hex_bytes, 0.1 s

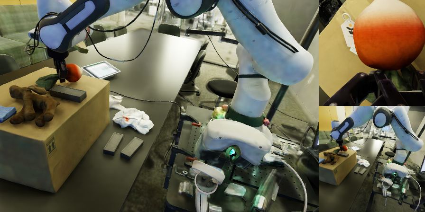R -374 382 760, -13 97 22, 58 25 -78, 37. Camera 678, 8 52 85, 99 -15 0

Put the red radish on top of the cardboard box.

800800800800800800FFF
